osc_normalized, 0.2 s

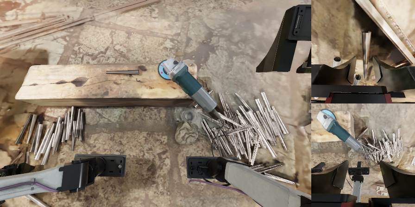R 273 -279 457, 47 -2 -88, -2 -100 1, 87. L -59 651 14, -32 -13 -94, -27 96 -4, 47. Camera 113 4 703, 27 1 -96, 2 -100 0

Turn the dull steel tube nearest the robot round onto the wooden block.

[0.000, 0.000, 0.000, 0.000, 0.000, 0.000, -1.00, 0.000, -0.005, -0.001, 0.000, 0.000, 0.000, -0.09]
